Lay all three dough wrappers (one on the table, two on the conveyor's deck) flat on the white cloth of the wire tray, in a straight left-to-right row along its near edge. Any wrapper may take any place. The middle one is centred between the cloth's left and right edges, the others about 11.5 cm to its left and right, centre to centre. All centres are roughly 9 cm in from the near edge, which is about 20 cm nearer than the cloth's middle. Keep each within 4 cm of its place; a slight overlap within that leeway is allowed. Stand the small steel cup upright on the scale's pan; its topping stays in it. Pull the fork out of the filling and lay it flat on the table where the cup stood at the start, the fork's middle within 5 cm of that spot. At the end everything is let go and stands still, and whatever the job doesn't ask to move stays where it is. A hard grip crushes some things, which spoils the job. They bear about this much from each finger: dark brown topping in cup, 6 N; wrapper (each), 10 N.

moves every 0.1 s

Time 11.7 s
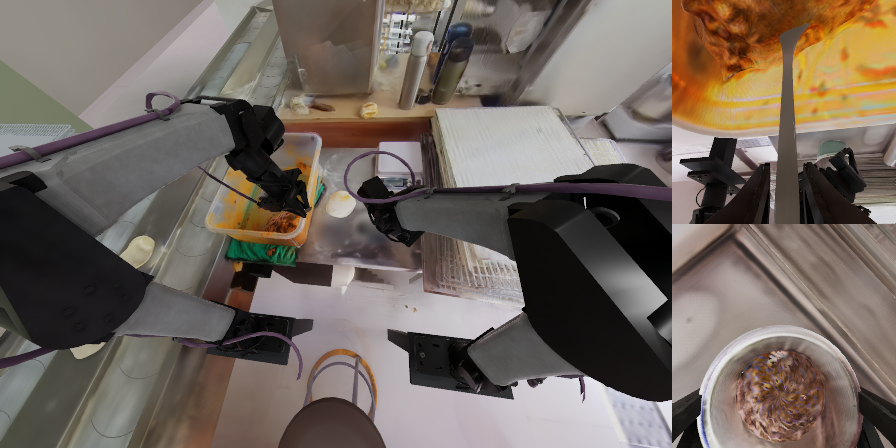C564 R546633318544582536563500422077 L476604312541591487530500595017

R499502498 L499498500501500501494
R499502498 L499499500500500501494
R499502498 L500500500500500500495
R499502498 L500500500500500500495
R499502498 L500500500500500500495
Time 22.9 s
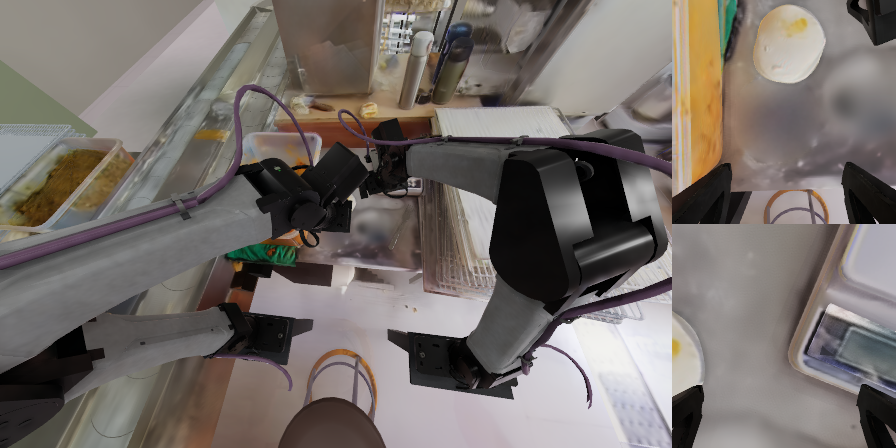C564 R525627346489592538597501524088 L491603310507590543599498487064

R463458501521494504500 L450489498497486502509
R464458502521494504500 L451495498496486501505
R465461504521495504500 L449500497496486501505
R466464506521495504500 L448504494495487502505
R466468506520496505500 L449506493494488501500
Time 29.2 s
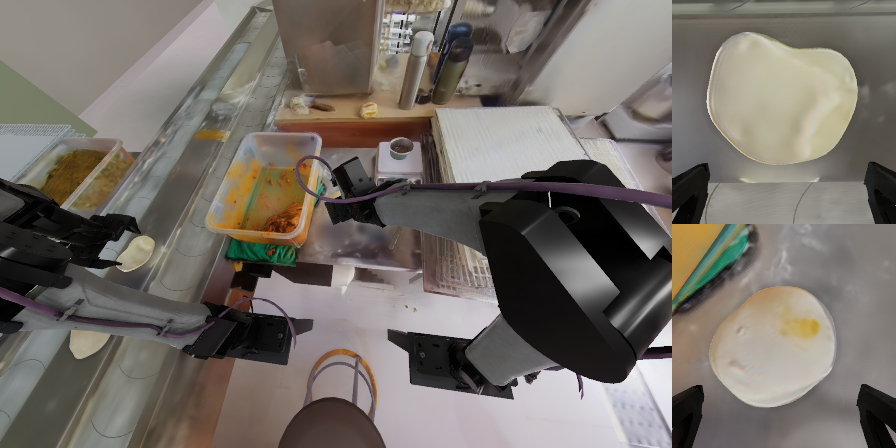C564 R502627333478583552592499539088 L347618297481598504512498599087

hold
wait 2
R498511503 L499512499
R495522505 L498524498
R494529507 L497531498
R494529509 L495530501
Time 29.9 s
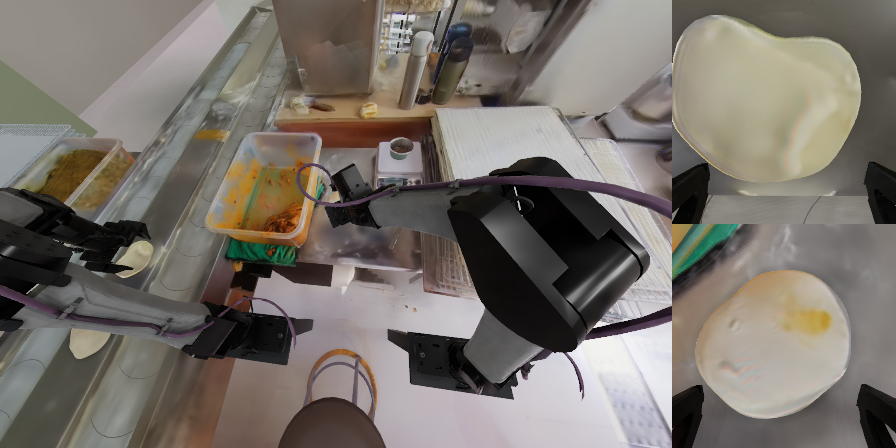C564 R501636333480584550592499540088 L349626295485599502511500599087

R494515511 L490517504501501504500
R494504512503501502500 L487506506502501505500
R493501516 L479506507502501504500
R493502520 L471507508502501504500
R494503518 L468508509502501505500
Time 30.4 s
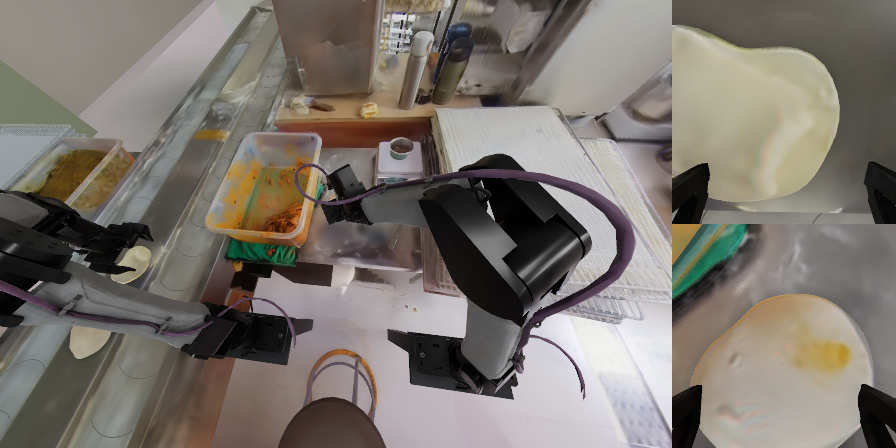C564 R497638339477583552592500540088 L346628295485599501510501599087

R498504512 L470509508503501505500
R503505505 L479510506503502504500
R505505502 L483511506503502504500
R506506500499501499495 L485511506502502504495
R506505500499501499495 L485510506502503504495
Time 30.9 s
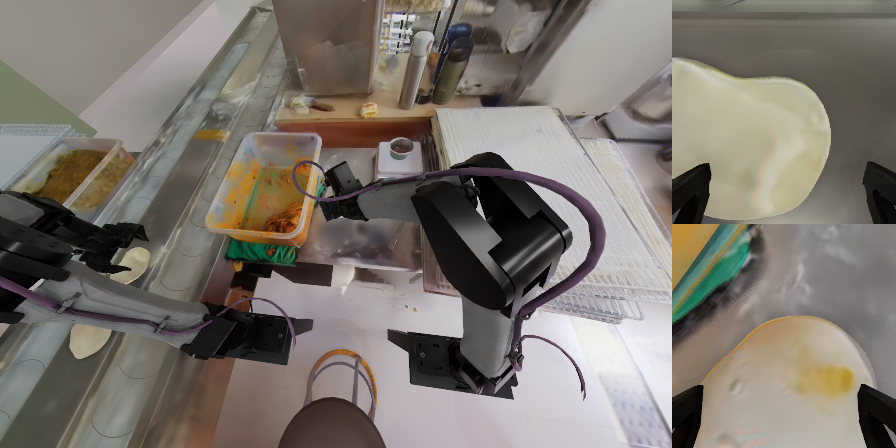C564 R495638341477582552592500540086 L344628295484599500509501600084

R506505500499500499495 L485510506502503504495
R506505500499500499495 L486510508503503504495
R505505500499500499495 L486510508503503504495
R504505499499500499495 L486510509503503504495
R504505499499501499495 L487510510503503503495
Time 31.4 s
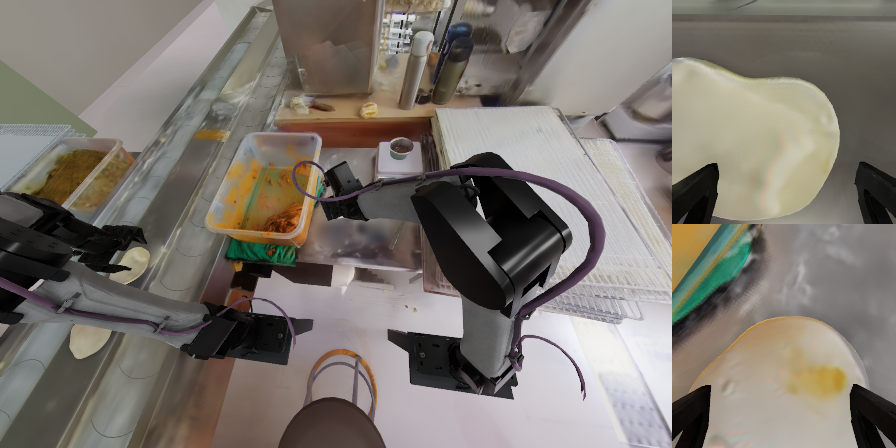C564 R495638341477582552592500540078 L343628294484599499509502600076

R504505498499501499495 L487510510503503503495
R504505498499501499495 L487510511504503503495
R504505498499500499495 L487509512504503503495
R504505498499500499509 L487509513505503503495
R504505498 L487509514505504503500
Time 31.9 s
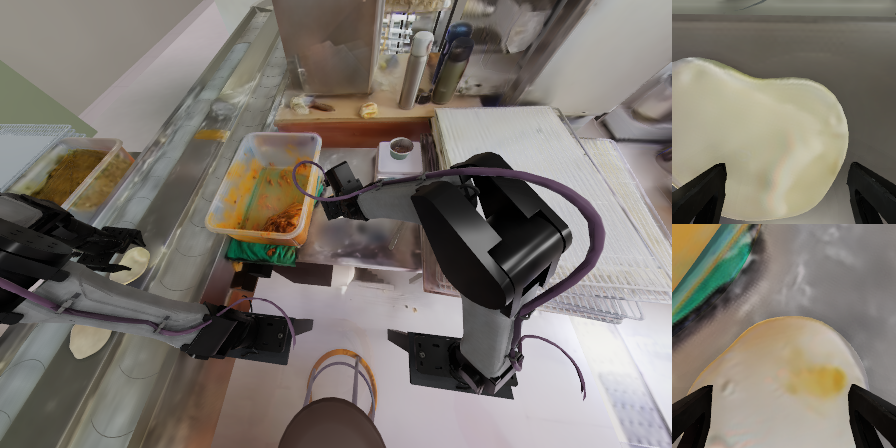C564 R495638341477582552591500540076 L343628293484599498508504600067

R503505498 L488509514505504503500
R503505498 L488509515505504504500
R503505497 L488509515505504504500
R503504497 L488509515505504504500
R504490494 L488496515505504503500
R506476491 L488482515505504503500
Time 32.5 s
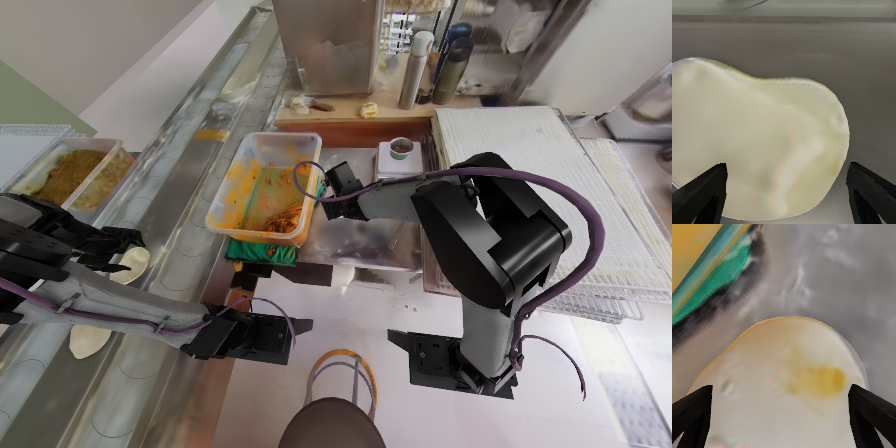C564 R495638342477582553591500541077 L343628293484599498508503600067

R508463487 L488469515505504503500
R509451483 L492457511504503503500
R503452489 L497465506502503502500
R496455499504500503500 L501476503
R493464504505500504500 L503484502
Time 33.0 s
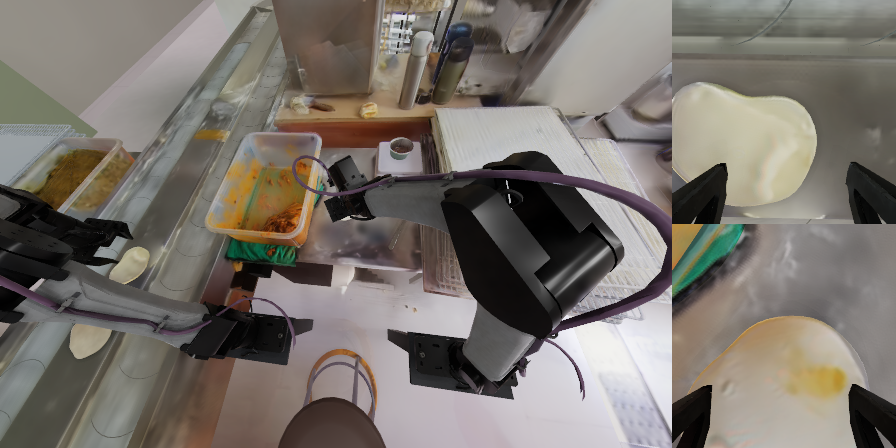C564 R500633336481586547592499540077 L340621296483598502509500600067

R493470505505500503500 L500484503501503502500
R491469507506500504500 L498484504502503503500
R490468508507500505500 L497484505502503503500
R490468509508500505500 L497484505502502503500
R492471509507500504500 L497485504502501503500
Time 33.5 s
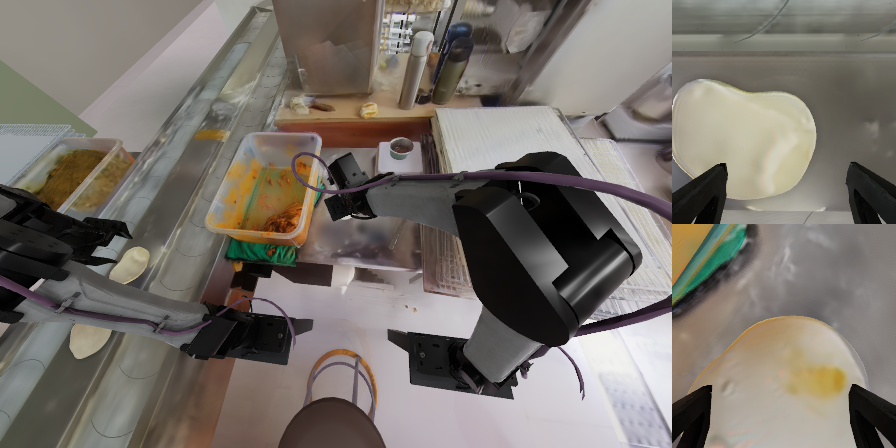C564 R500629336480585548592499540077 L340619296482598502511500599067

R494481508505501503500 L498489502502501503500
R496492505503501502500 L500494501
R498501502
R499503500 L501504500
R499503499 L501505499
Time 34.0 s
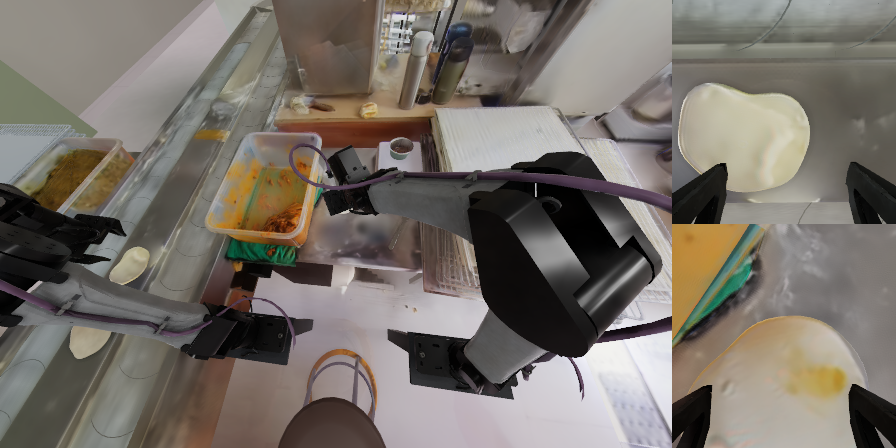C564 R499625338478583552592500539077 L339616297480598504511498599067

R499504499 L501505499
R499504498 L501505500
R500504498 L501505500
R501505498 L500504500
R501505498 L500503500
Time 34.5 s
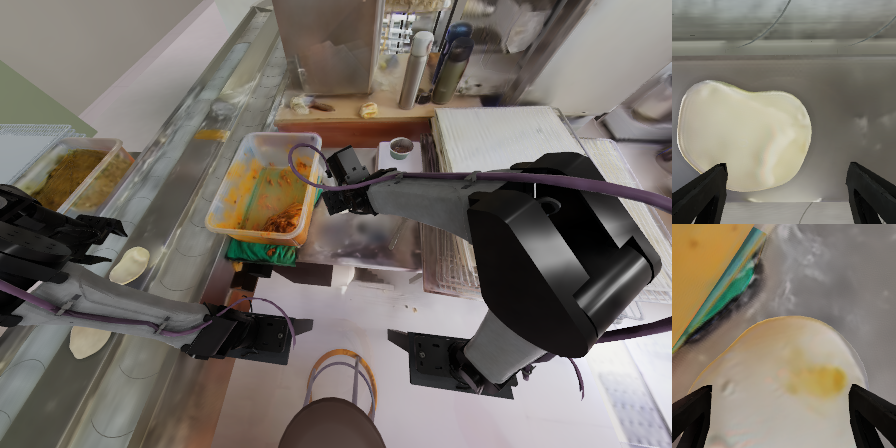C564 R498624338477582553592500539077 L340617296481598504511499599067

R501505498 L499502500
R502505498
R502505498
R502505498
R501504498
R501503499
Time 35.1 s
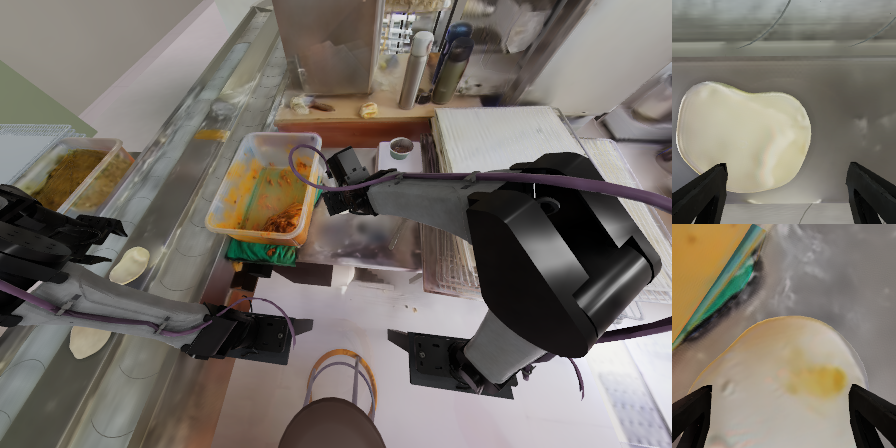C564 R498625338478582552592500539077 L340617297481598504511499599067

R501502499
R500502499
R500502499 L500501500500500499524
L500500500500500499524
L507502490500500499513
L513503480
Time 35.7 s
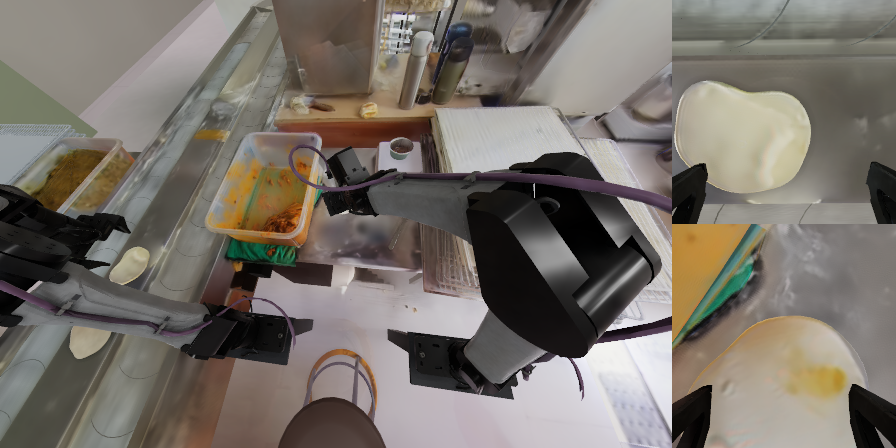C564 R498625338478582552592500539077 L341618296482598503512499599090

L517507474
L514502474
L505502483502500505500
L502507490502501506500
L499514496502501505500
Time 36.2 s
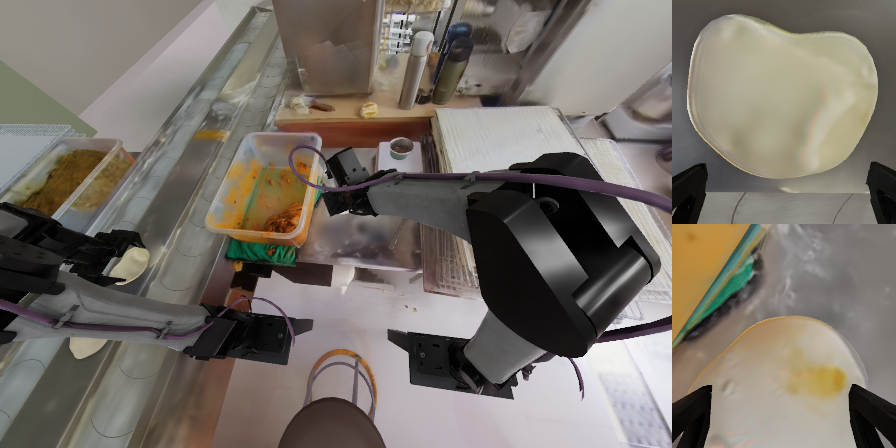C564 R498625338478582552592500539077 L348626287485599501511500599090

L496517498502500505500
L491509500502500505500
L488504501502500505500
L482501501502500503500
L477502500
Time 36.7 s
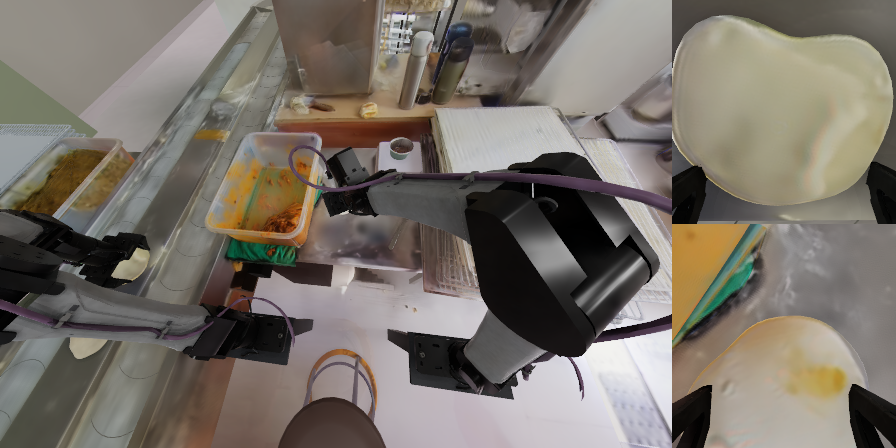C564 R498625338478583552592500539077 L346629288482598503512499599090

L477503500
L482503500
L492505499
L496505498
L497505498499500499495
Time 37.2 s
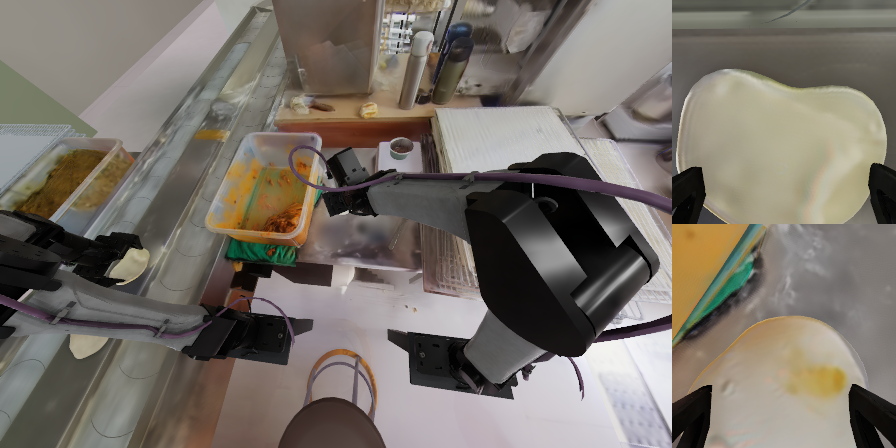C564 R498625338478583552592500539077 L341629288480598504511498599089

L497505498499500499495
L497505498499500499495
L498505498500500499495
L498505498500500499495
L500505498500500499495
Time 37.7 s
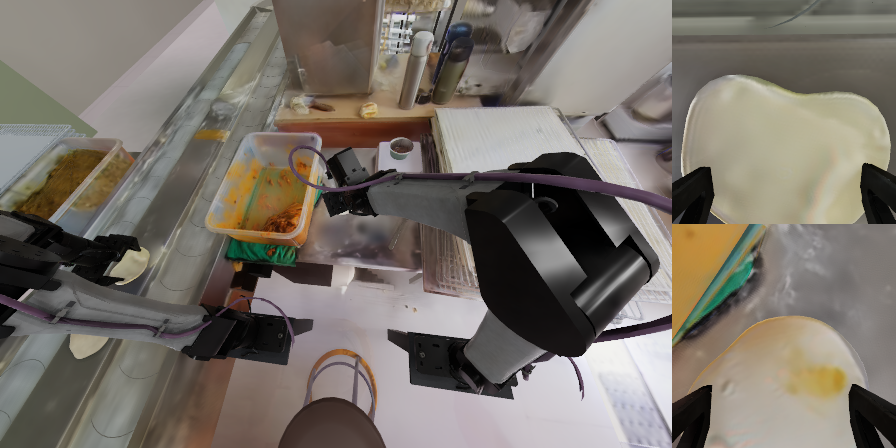C564 R498626338478583552592500539077 L340629288480598503511499599079

L500505499500500499495
L500505499500500499495
L501505500500500499495
L501504500500500500495
L501505500500500500495
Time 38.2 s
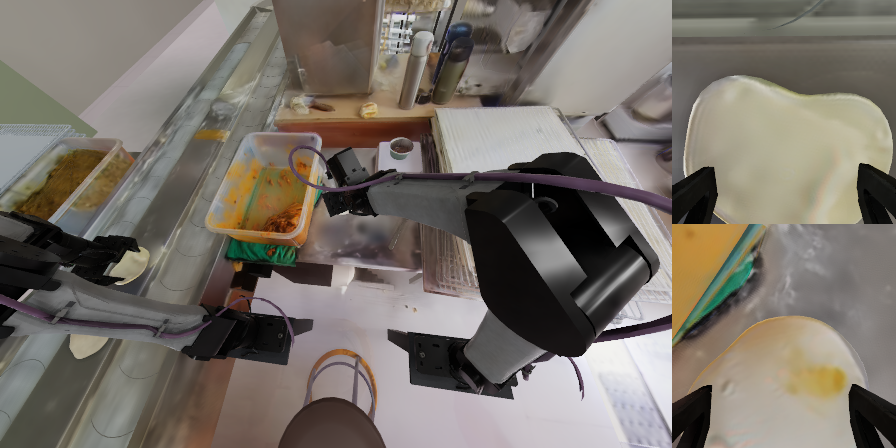C564 R498626338478583552592500539077 L340629287481598503511499599076

L501491500500500500509
L501477500
L501464500
L501451500
L501457499
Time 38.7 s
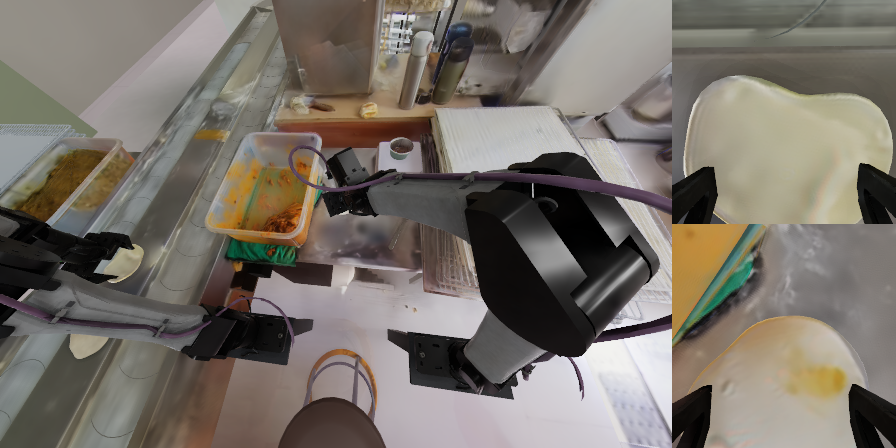C564 R498626338478583552592500539077 L339624288482598504512498599076

L504467498
L507476497
L505477497
L503477498
L501477499501500503500
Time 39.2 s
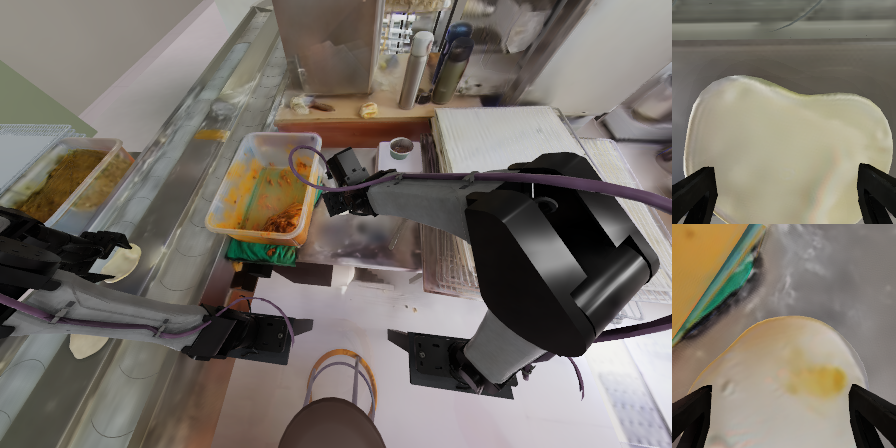C564 R498626338478583552592500539077 L341623288485599503512499599076

L499477500501500504500
L498480501501500504500
L498488501
L500497500
L501503499
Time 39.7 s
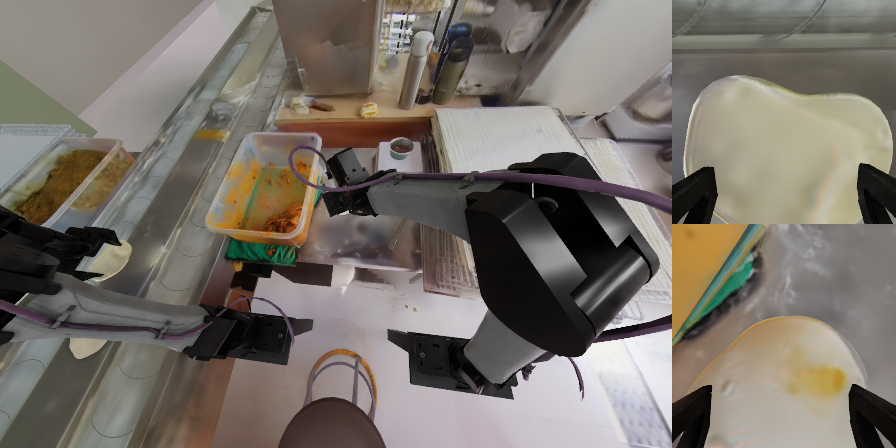C564 R498626338478583552592500539077 L340616288481598504512498599076

L500504499
L500504500
L500503500
L500503500
L500503499
L500503499
L500503500
L500503500
R514495497500502500500 L513499504500504499500
R527491494500504500500 L527495507500507499500
R540486491500506500500 L539491509500510499500
R545475492502508501500 L544482513501513501500
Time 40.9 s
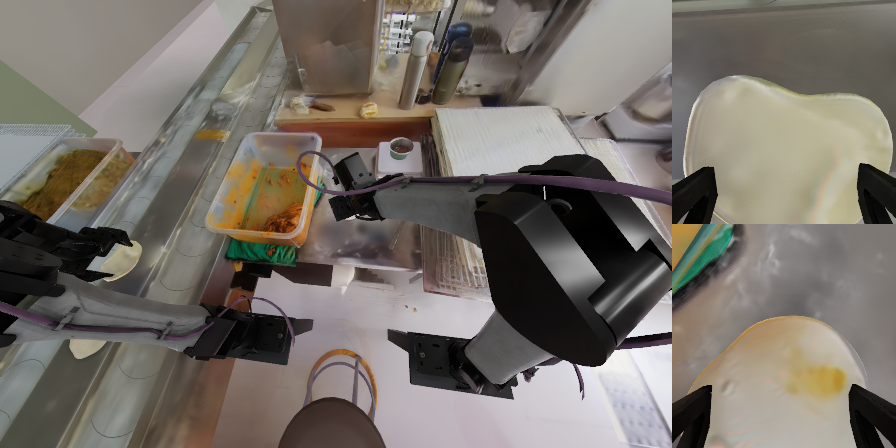C564 R505628334482585549593499536077 L348617289484599503517500599076

R545467495504508502500 L542477514502513503500
R543468494504507502500 L542479513502513502500
R543473491502507501500 L543484511501513500500
R544478489501507501500 L544486510501513499500
R544479488501506501500 L546487510500513499500
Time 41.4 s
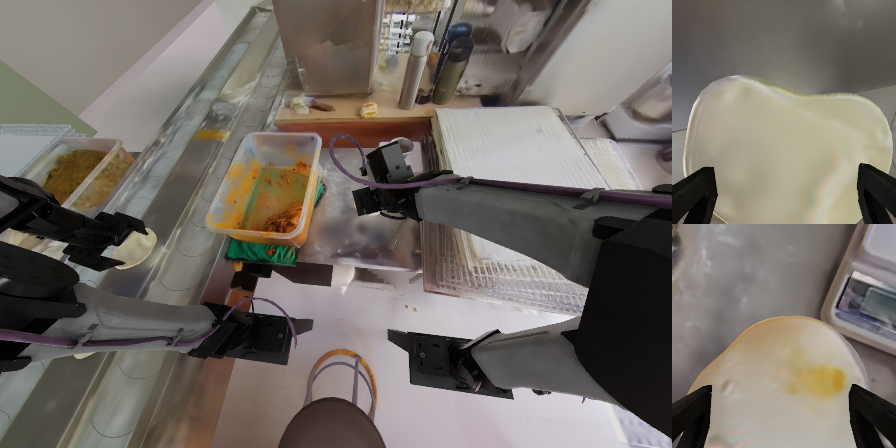C564 R523619332487583554597500524077 L364610294482598507533499594076

R543479487501505501500 L547486509501513499500
R542478487501504500500 L547486510501513499500
R541478487501504500500 L546486508500513499500
R540480486501504501500 L547488508500513498500
R540481485500504501500 L547489507500513498500
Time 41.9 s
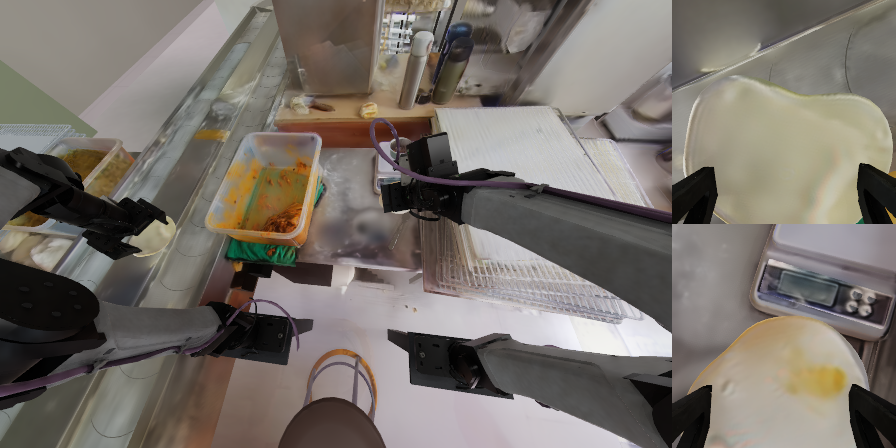C564 R540612329494583556599499513077 L380604300482598511550499587076

R540482484500504501500 L548491506499512498500
R539482484500504501500 L547492506499512498500
R539484483500504500500 L547494506499511498500
R539485483500503500500 L546496504499510498500
R539490483500502500500 L546497503499509498500
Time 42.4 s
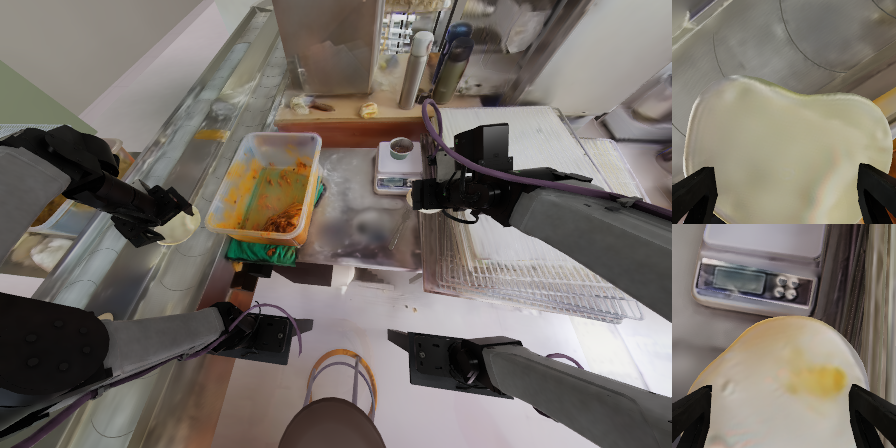C564 R558606326500583556600499502077 L398600305485598514566499575076

R540494483500501501500 L546498504499509499500
R539496483500502501500 L545499504499510499500
R538496484501502501500 L544500504499510499500
R536495484501502501500 L543500503499509499500
R536495485502502501500 L543500503500508499500
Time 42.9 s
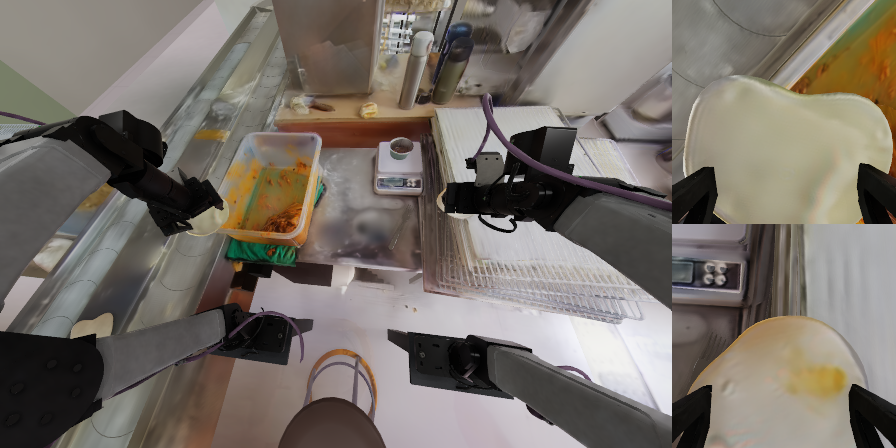C564 R576606321506584555600499491077 L417599310489598516579499562076

R536495486502502501500 L543501503500508499500
R536495486502502501500 L542501502499507500500
R536495486502502501500 L542501500499507500500
R536495487502502500500 L542501497499508500500
R536494488502502500500 L541501496499508500500
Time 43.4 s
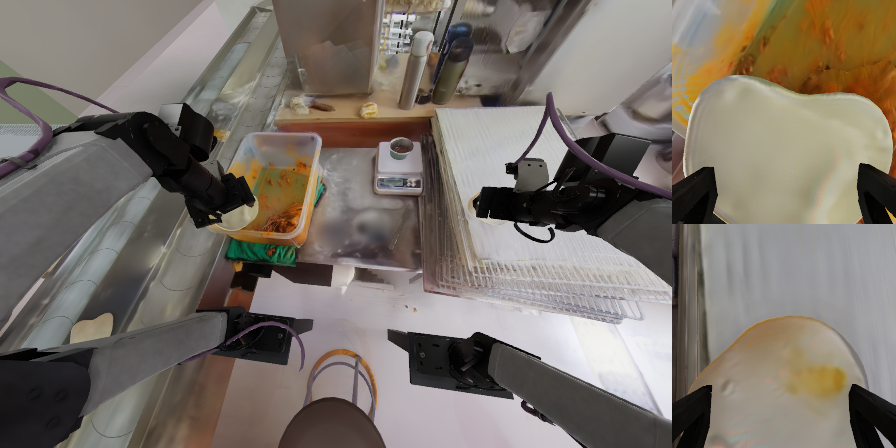C564 R594606315512584553598499480077 L435599313492598518588499548076

R536494490502502500500 L540501494499508500500
R537494492503502501500 L540501494499507500500
R538493494503502501500 L540501494499507500500
R539491495504502500500 L541501495499508500500
R539490495504501500500 L541500497499509500500
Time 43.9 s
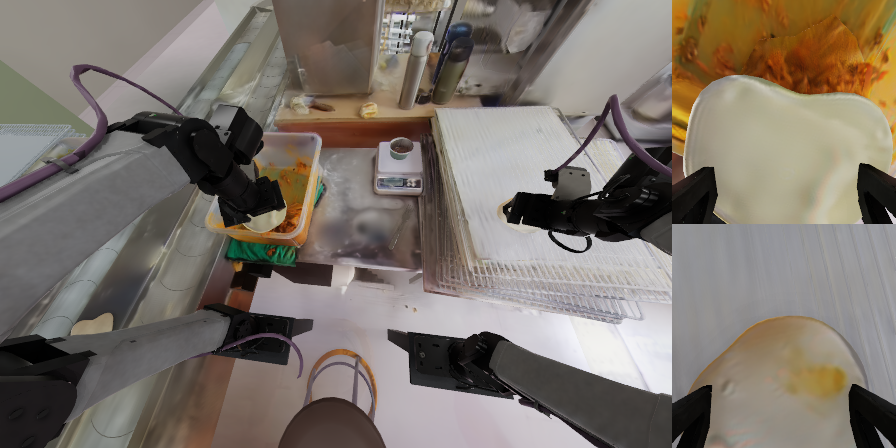C564 R611608310516584551595500470077 L453600311495598519595499532076

R539490495504502499500 L541499499500509500500
R539490495504502499500 L541498499500509500500
R539490495503502500500 L541499499500510500500
R540490495503502500500 L542499499500510501500
R541491494503502500500 L542500499500509501500
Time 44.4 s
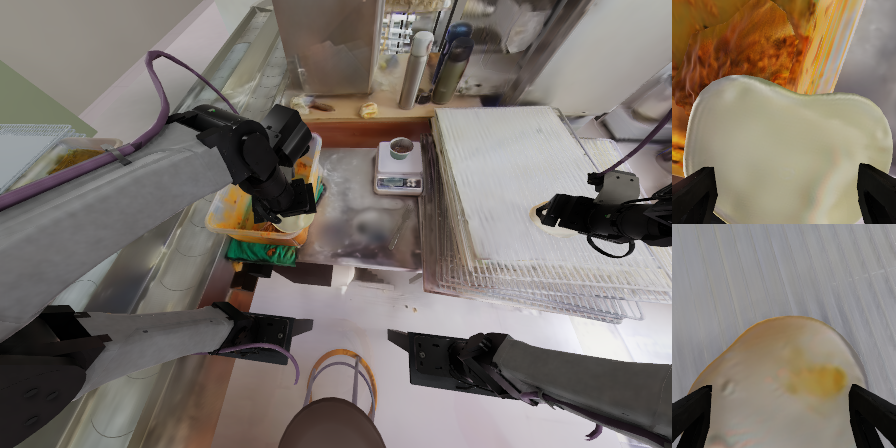C564 R629607307522584549592500461077 L472600310498598519599499515076

R540492493503502500500 L542499499500508500500
R539493493503503500500 L541500499500508500500
R540492493503504500500 L541500499501508500500
R540492493503503499500 L540507499500508500500
R541492493503503499500 L538514500500508500500
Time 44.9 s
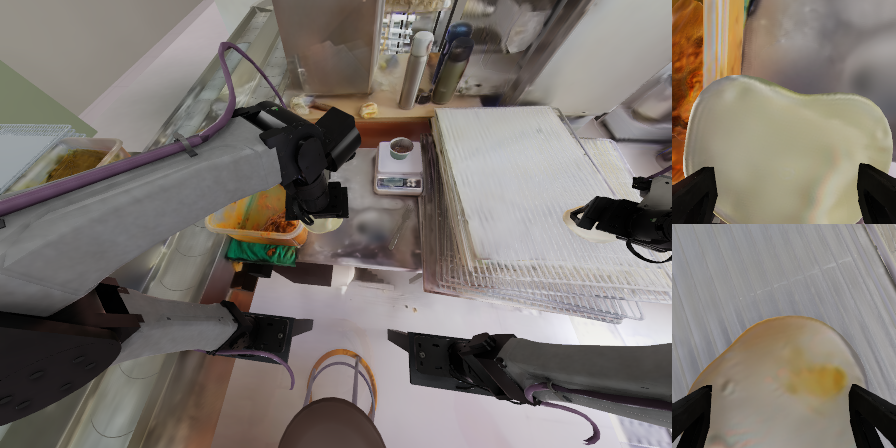C564 R646607303527584547588499452077 L489601309501598519600499500076

R531505494503501500500 L530526501501506500500
R521518497503500500500 L525534502501504500500
R509519500503498500500 L519540503502503499500
R503514503504497499500 L516545502501503500500
R500505503504497499500 L515546502
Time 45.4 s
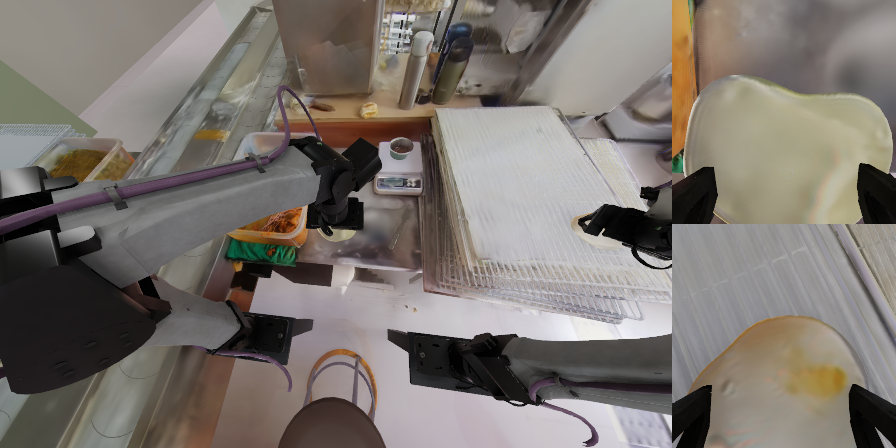C564 R653613301528584546586499449077 L496614309501598518600501493076

R499501503504497499500 L516545503502503499500
R499501501503497500500 L516544503502503498500
R498501501502497501500 L514540503502503498500
R497501500502497501500 L512532503502502498500
R497501500502497501500 L509527502502502498500
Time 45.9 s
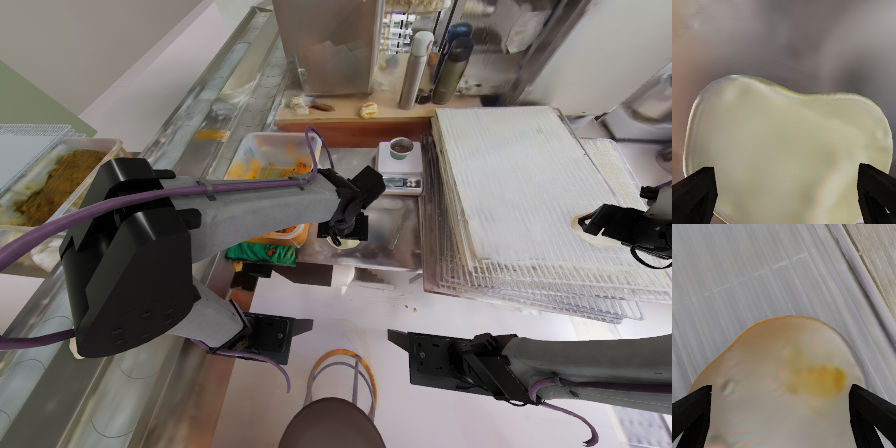C564 R654613302528583548586499449077 L500629309502598518600500490076

R498501500502497501500 L507523501
L504522500
L503520499
L502518498
L502516498
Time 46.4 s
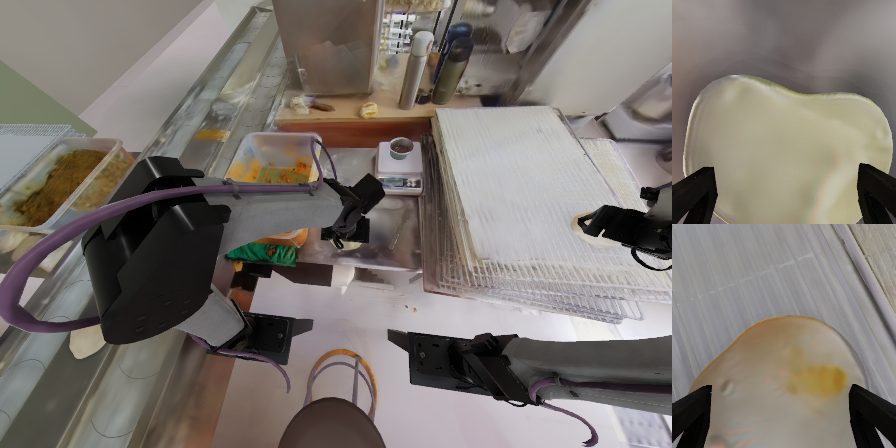C564 R653613302527583550587501451077 L502635310503598520599499490076

L501515497
L500515496
L499516496
L498514496
L498511496
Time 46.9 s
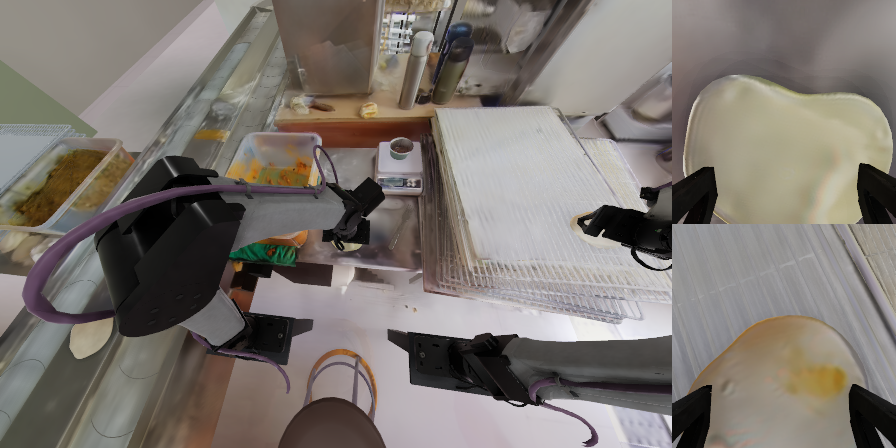C564 R653613302527583550587501452077 L502638311504598520599498490076

L498508496
L498507496
L498508495
L498507495
L499505497
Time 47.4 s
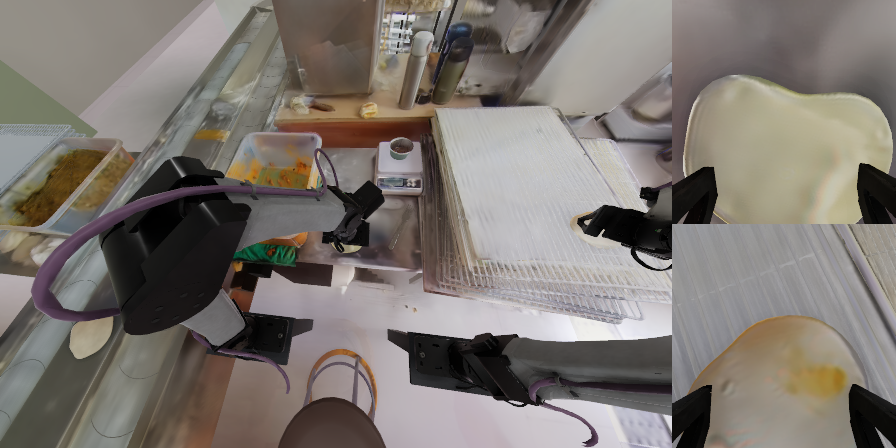C564 R653613302527583550587501452077 L502639310503598519599499489076

hold
hold
hold
hold
R500500500500501500514 L500499500500500500514
R500500500500501500512 L500498500500500500514
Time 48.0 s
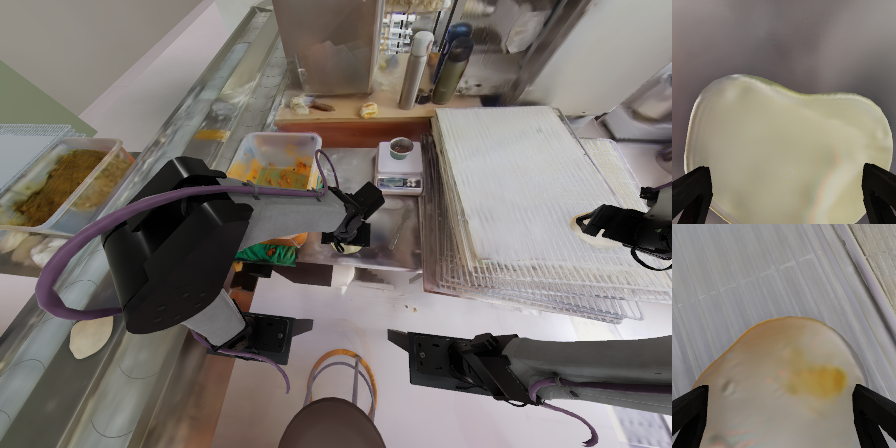C564 R653613302527582550588501452085 L502640309503598519599499489086

R492481496499500500508 L498477500500500500508
R484463493 L496456500
R469464493498499501500 L494442501500499500500
R460465496498498500500 L492434502502497498500
R456472500498497499500 L487440500501496499500
